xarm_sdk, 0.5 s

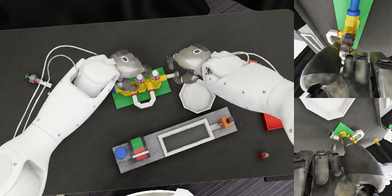R 539 -111 83, -5 31 -95, -99 -14 0, 24, tips -48 -82 198, -46 -114 197, -28 -76 99, -8 -78 92, 10 -84 81. L 524 4 71, -9 -15 -98, 81 -59 1, 30, tips -44 81 199, -43 121 200, -19 77 101, 2 79 94, 19 86 84. Camera 241 7 956, 25 -2 -97, -10 -100 0
right.set_servo_cartesian([538.6, -111.2, 82.7, 179.8, 18.3, -82.3])
right.set_gripper_position(217)
right.move_thumb(-47.6, -82.0, 197.7)
right.move_index(-45.8, -113.5, 196.6)
right.move_middle(-27.8, -76.2, 99.2)
right.move_ring(-7.8, -78.0, 92.4)
right.move_little(10.2, -84.1, 81.3)
left.set_servo_cartesian([524.4, 3.6, 71.2, 179.2, 10.4, 54.0])
left.set_gripper_position(266)
left.move_thumb(-43.8, 80.6, 198.9)
left.move_index(-43.1, 121.0, 200.0)
left.move_middle(-18.6, 77.5, 101.1)
left.move_ring(1.5, 79.4, 94.4)
left.move_little(19.5, 85.8, 83.7)

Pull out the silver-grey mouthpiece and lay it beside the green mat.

right.set_servo_cartesian([540.0, -102.2, 41.3, 179.8, 18.2, -81.8])
right.set_gripper_position(215)
left.set_servo_cartesian([524.6, 3.7, 71.3, 179.2, 10.4, 53.9])
left.set_gripper_position(0)
